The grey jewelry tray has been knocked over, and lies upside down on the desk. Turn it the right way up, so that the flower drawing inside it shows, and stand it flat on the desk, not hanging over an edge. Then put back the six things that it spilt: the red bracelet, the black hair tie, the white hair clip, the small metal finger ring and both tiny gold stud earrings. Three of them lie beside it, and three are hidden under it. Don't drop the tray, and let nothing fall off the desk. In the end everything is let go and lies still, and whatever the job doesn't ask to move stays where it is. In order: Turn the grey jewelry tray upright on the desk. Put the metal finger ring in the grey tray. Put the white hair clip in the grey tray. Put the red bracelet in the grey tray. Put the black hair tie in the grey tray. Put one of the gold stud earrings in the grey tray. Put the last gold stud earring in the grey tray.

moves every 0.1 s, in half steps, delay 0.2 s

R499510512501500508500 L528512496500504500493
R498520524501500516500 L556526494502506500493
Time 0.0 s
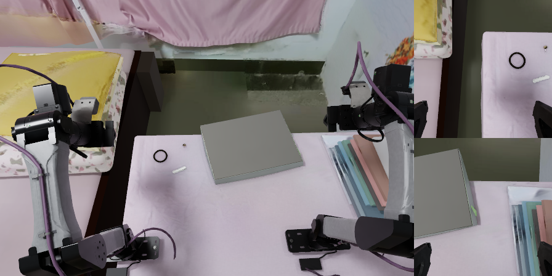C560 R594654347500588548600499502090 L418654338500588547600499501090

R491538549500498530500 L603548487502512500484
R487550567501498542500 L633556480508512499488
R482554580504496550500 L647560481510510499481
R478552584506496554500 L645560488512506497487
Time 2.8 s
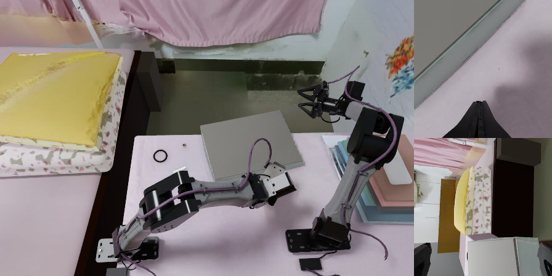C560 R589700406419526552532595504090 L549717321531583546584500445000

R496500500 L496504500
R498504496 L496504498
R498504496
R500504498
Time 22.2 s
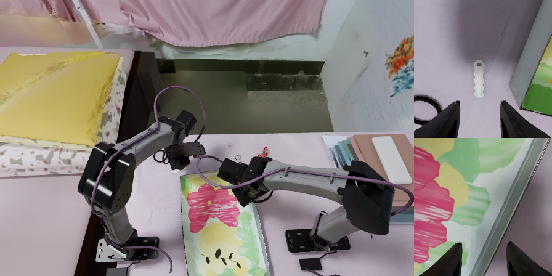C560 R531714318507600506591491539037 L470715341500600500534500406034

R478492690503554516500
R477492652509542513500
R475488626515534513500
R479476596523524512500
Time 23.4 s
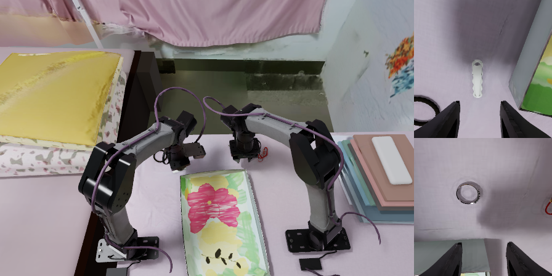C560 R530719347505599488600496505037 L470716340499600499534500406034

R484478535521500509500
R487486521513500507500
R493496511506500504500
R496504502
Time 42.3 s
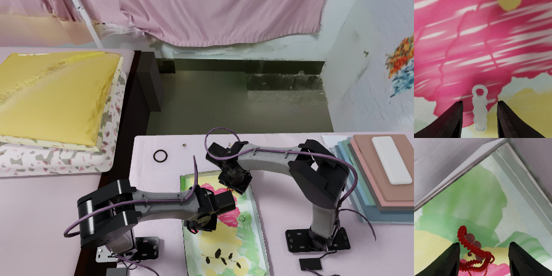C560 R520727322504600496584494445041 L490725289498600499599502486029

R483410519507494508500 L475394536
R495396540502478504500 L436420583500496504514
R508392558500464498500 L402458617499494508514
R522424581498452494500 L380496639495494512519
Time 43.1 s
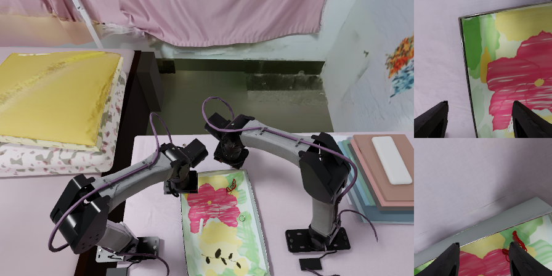C560 R515712344496600503593505464040 L471709320500600500600500502060

R520498589493434490500 L407514651500508502510
R522504577493438490500 L416522636500508502505
R523510563491442491500 L424532618498508502500
R523510538491452491500 L446536582498508502500
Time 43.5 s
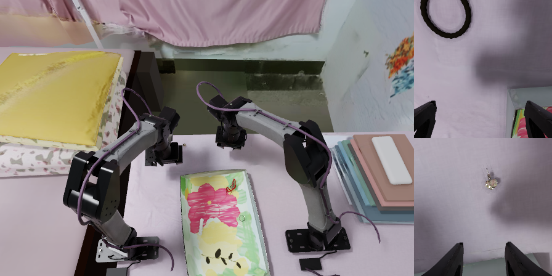C560 R516714362497600503599504489035 L455710346500600500600500507075

R520508521491462491500 L460536559498508502500
R518498503491474493500 L478526530498508500500
R514492493491482493500 L489518519500506500500
R515488489494490494500 L495514512
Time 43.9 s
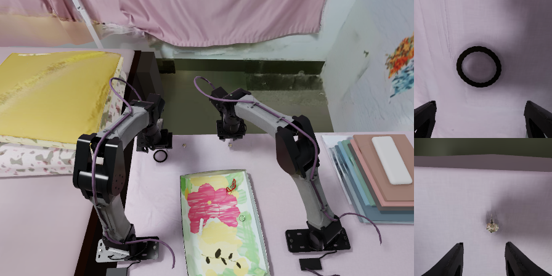C560 R517718369498600502600502507035 L448714356500600498600500505075

R515488489494492494500 L497512510
R515490489494494494500 L497514510
R513490489494496494500 L497512510
R511490491494498494500 L497512510
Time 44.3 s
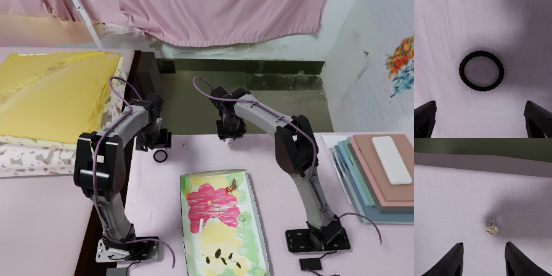C560 R517718369498600501599502510035 L448714356500600498600500504075

R510492493 L499508508
R508498495 L500504506
R506504494 L500500504
R502504498
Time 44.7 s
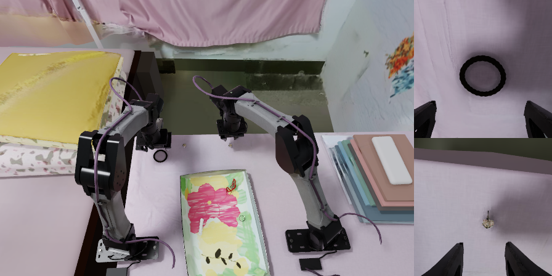C560 R518716368500600499599500512035 L448716358500600499600500503075

hold
hold
R496498502
hold
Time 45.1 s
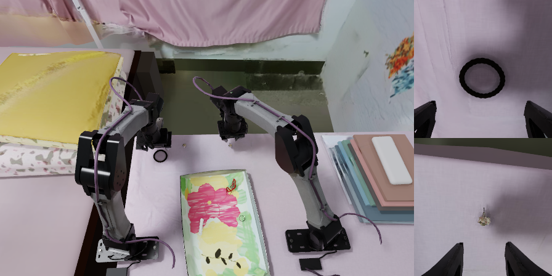C560 R519717368501600498599499512035 L448715358500600499600500503075

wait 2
R500530498 L501532492
R502560494 L503562488
R502576494 L503580486
R500576498 L503580490
R495554508504500504500 L504556500
R494542506504500504500 L506538504
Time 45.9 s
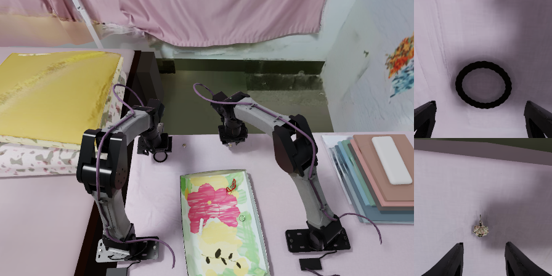C560 R520725366502600496599499512035 L447725356500600497600501503075

R496528502504500504495 L506522502504500500495
R498518500502500502495 L504516498502500500495
R502516498502500500492 L503512492498500500492
R504516498500500500492 L503510488498500500492
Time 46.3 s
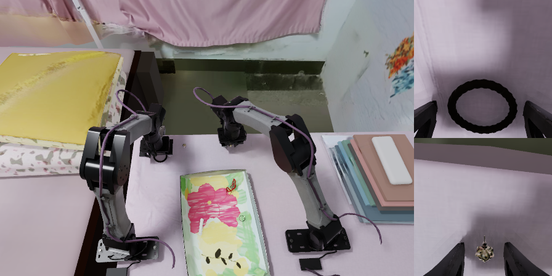C560 R519728367500600498599500512031 L448729358500600500600500503071

R504516498500500500492 L503510488496500500492
R502516496500500500492 L503510488496500500492
R502516494500500500492 L501510488496500500492
R504516494498500500492 L501510488496500500492
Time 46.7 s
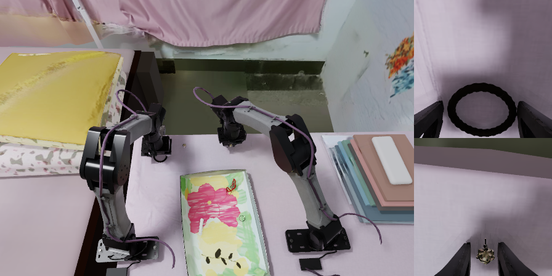C560 R519728368500600499599500512020 L448729358500600500600500503059

R504516494498500500493 L499510488496500500492
R503516492496500500494 L499510488496500500492
R501516492496500500495 L499510488496500500492
R501516492496500498495 L499510488496500500495
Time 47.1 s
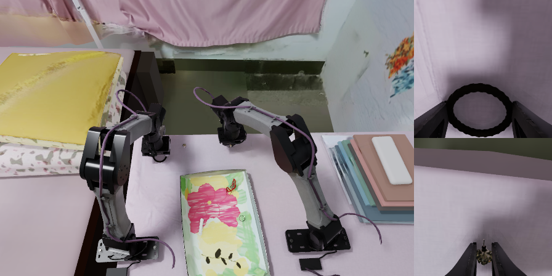C560 R519728368500600500599500512012 L448729358500600501600500503053

R501516492496500498495 L499508488496500500495
R503516492496500498506 L499510488496500500506
R504516494 L499510488
R504516494 L499510488
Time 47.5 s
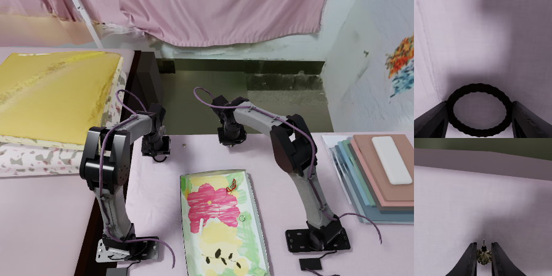C560 R519728368500600500599500512012 L448729358500600501600500503053

R503516492 L499510488
R503516492 L499510488
R503516492 L499510488
R503516492 L499510488
R503516492 L499508488
R503516492 L499510488
R503516492 L499510488
R504516494 L499510488
R504516494 L499510488
R504516494 L499510488
R503492484 L503488484
R504470476 L505468482
R505428452 L512430473
R505386429 L522390464
R502372384 L548372442
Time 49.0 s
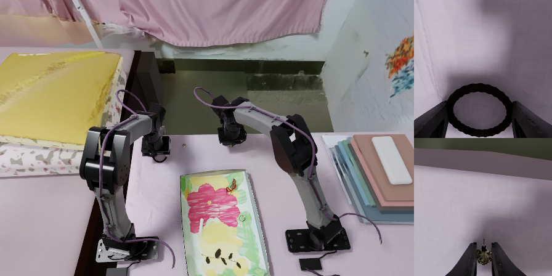C560 R520728366501600499599499512012 L448728356499600498600501503053

R497370352 L571370427506498500500
R501406319 L591408395
R501442311502506504500 L595450375498494500500
R499468318502508504500 L591480365496490502500
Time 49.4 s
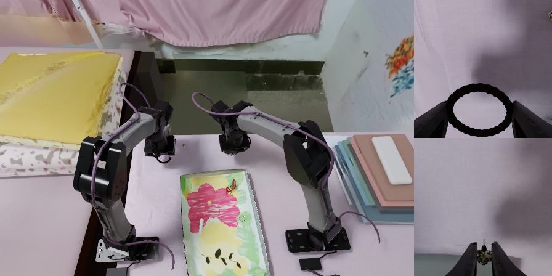C560 R520714345502600497599498515012 L459712347500600501600500499053

R496474326505510508500 L591484373498486500500
R490472330507512512500 L594480383502484498500
R488472330507514512500 L596476389506482496500
R488486330505516512500 L593496393506482496500
